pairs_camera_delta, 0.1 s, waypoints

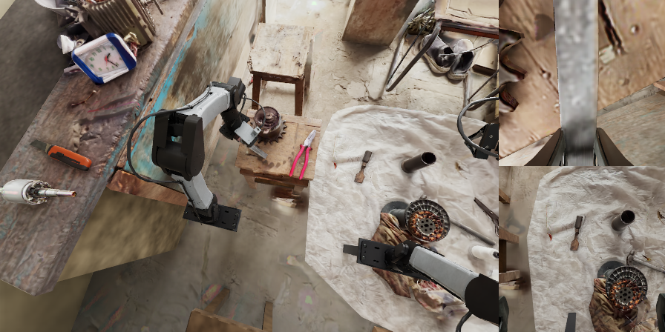R 532 -46 456, 22 -19 96, 96 18 -19, 98. L -38 -112 830, 18 40 90, -63 75 -21, 21. Camera 786, -11 -30 -95

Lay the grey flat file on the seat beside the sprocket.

R: position x=+0 y=+0 z=+0 | L: position x=+9 y=-1 z=+11 rotation rx=+0.1 ry=+3.0 rz=-0.4 grip=-21
